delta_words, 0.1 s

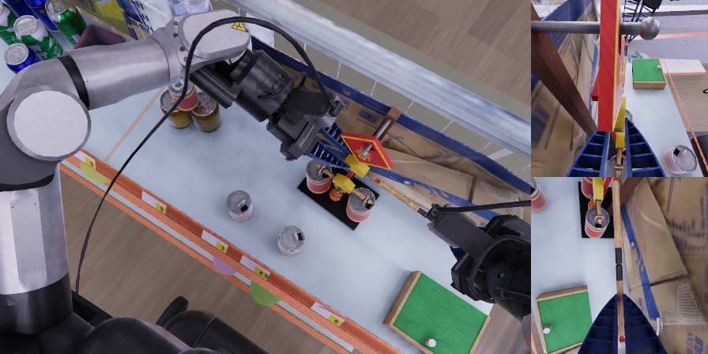R 303 606 86, 0 90 43, 59 -34 73, 6. L 135 616 221, 76 45 -47, -53 0 -85, 17. Camera 843, 0 96 29, 100 0 0

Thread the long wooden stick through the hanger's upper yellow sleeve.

R left 4 down 2 away 4 tipaway 0 close 6 L right 0 tipaway 0 close 8
